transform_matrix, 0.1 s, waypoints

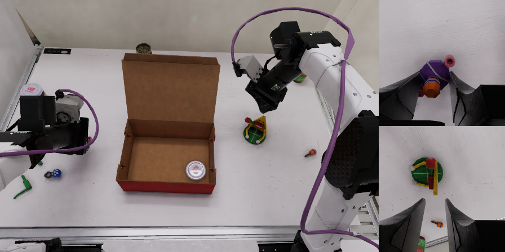R 406 -247 134, 16 24 -96, 87 -49 2, 30. L 311 302 65, 58 -7 -81, -14 -99 -1, 42. Camera -1 5 702, 51 -4 -86, -2 -100 4
right matrix: 0.467 0.870 0.160 0.406 0.836 -0.493 0.239 -0.247 0.287 0.022 -0.958 0.134; gripper: 0.030
left matrix: 0.800 -0.136 0.584 0.311 -0.117 -0.991 -0.071 0.302 0.588 -0.011 -0.809 0.065; gripper: 0.042

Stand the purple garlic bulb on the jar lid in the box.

right matrix: 0.469 0.869 0.157 0.407 0.834 -0.494 0.244 -0.247 0.290 0.017 -0.957 0.135
left matrix: 0.762 -0.314 0.566 0.298 -0.271 -0.949 -0.161 0.277 0.588 -0.031 -0.808 0.108; gripper: 0.000
